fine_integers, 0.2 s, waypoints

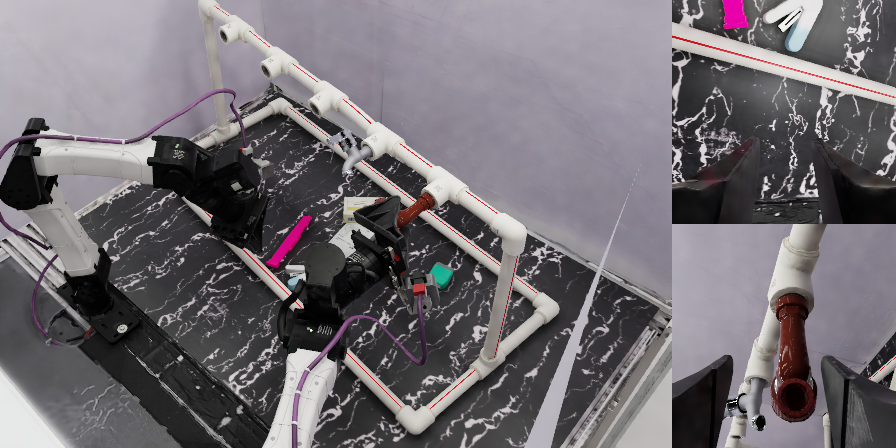R 325 -202 379, 98 -15 12, 8 -27 -96, 63. L 246 82 167, 50 -13 -86, 19 -95 25, 38. Camera -258 -605 1155, 49 45 -75, 67 -74 -1
32469,-20229,37878,-12417,11101,-15743,6253,24560,8188,16665,28264,3710,7329,3764

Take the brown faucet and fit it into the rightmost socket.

32442,-20223,37191,-12484,11039,-15763,8186,24560,8184,16667,28258,3717,7349,3752
